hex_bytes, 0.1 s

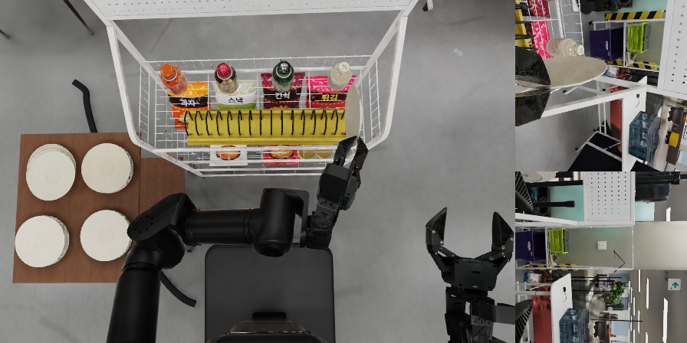R 400 733 10, 9 1 100, 100 0 -9, 94. L 198 823 149, 41 44 80, 91 -21 -35, 4. Camera 1097, -4 99 10, 100 4 0

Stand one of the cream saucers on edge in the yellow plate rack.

8008008008008008000007CF85D7FF7EC7B87E4FFF
